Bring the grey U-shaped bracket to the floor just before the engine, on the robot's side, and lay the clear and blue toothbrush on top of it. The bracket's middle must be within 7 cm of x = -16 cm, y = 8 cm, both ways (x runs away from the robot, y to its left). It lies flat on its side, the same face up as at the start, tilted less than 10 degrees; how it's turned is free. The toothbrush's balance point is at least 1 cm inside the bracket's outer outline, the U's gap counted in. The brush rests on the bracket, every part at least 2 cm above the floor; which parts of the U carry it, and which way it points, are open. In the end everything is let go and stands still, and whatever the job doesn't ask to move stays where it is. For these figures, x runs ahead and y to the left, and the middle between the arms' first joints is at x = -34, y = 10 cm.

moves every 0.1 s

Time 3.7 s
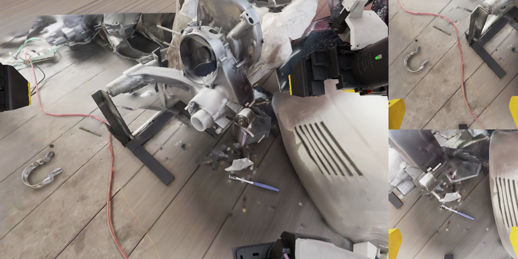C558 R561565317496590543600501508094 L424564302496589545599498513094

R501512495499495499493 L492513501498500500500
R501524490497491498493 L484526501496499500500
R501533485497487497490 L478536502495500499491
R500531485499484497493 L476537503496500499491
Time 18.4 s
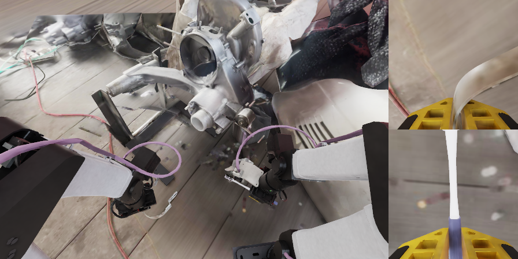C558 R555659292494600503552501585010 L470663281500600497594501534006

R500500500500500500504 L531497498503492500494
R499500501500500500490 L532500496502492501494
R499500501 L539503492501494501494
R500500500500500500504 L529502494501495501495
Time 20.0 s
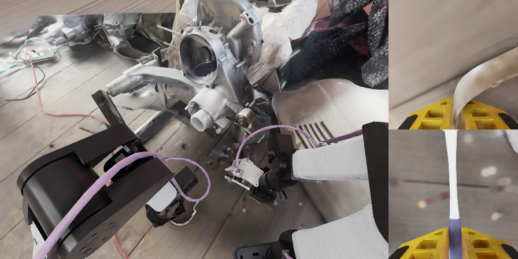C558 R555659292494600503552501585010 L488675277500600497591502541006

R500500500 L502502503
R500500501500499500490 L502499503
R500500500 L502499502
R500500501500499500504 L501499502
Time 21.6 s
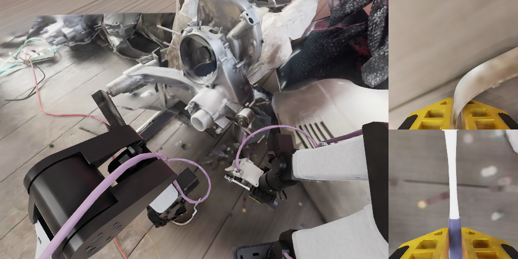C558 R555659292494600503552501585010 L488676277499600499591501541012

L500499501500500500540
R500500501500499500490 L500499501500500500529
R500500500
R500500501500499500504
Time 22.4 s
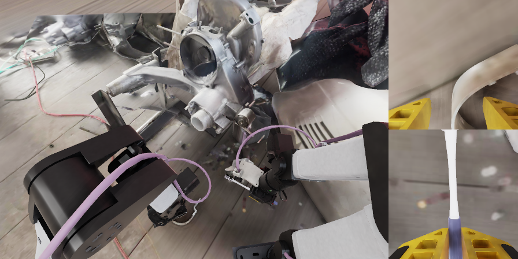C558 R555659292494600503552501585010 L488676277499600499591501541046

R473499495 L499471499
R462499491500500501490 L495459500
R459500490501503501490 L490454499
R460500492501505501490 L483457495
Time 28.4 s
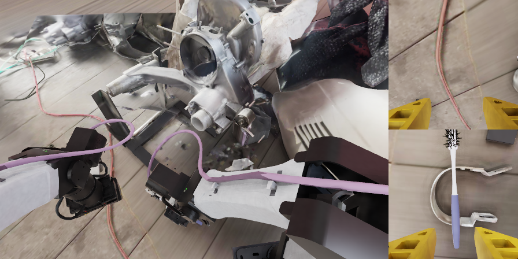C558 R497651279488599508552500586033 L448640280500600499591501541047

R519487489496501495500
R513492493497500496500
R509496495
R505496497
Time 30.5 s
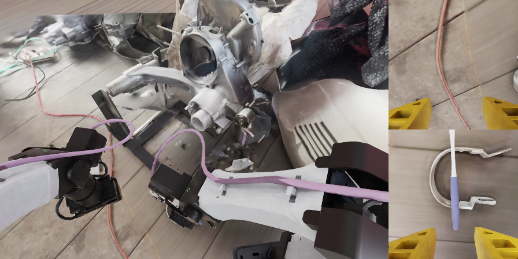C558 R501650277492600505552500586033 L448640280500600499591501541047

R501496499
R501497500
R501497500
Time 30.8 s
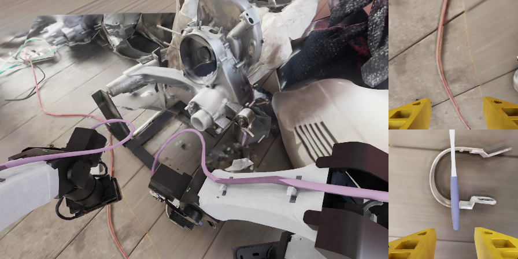C558 R501650277493600505552500586033 L448640280500600499591501541047

done
